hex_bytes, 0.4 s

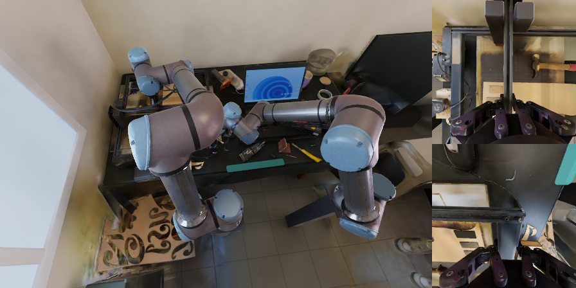R -76 878 501, -50 87 -5, 12 1 -99, 47. L -303 778 673, 0 100 0, -12 0 99, 22. Camera 952, 1 87 50, 100 -1 0

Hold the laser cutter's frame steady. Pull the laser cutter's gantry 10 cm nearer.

800800800800800800ED87FE7FF7DF80080080077C
